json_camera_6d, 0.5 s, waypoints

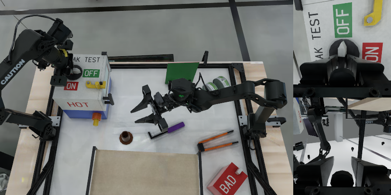R -40 66 820, -92 36 -17, 40 82 -41, 36. L -303 -113 925, 16 24 96, -8 97 -23, 17. Camera 1034, -1 -43 -90
{"right": {"position": [-0.040, 0.066, 0.820], "rotation": [0.006, 0.443, 0.896, 0.395, 0.822, -0.409], "gripper": 0.036}, "left": {"position": [-0.303, -0.113, 0.925], "rotation": [0.984, 0.036, -0.173, -0.075, 0.971, -0.228], "gripper": 0.017}}

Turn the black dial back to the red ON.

{"right": {"position": [-0.040, 0.066, 0.820], "rotation": [0.004, 0.442, 0.897, 0.395, 0.823, -0.408], "gripper": 0.036}, "left": {"position": [-0.303, -0.113, 0.925], "rotation": [0.353, 0.896, -0.267, -0.924, 0.380, 0.052], "gripper": 0.002}}
